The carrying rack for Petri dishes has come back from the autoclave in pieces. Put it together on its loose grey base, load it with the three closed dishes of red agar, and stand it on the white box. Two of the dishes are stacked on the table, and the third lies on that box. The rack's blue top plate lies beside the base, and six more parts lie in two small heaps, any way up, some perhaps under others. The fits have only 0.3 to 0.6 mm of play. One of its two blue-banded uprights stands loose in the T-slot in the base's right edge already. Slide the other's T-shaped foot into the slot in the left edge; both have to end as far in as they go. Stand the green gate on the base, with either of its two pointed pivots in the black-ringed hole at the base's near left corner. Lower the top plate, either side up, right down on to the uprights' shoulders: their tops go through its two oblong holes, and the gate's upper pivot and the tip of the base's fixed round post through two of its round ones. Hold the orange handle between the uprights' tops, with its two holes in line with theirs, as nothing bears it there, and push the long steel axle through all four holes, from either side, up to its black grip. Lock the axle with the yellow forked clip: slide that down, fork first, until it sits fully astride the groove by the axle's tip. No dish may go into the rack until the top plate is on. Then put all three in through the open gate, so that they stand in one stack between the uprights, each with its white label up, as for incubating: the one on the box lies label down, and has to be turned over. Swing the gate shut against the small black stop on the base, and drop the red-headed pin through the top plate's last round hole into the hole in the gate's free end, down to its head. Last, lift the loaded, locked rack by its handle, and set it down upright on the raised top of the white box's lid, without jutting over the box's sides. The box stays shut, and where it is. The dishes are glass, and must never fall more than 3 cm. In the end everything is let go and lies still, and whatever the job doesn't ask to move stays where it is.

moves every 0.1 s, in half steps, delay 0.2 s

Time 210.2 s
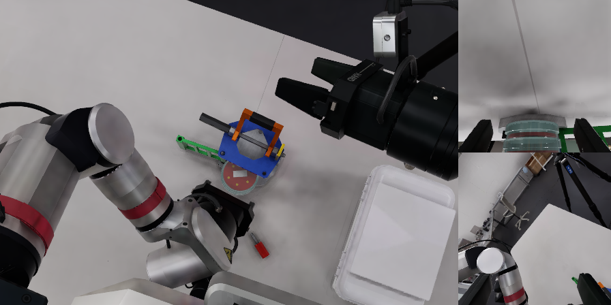C581 R517653294417531546552571548087e604640211 L497761266522587545411500545082e451665275

hold
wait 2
L501500497500500500460
L499500498500500500460
L500500500500500500460
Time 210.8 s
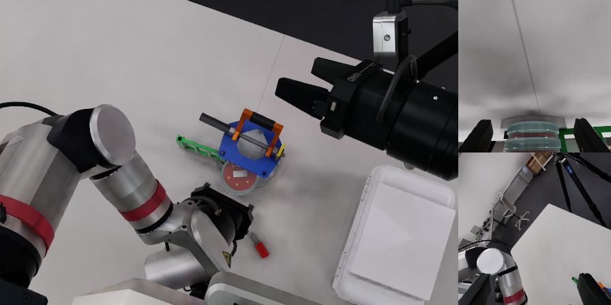C581 R517653294417531546552571548087e604640211 L497761266523587545411500545068e451665275

L500500500500500500471
L500500500500500500484
L500500500500500500495
hold
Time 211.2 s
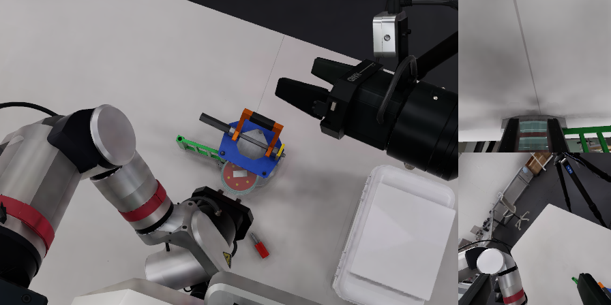C581 R517653294417531546552571548087e604640211 L497761266523587545411500545022e451666275

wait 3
L499500498
Le478514491
L500500500e473516490
L499502509
L507500514
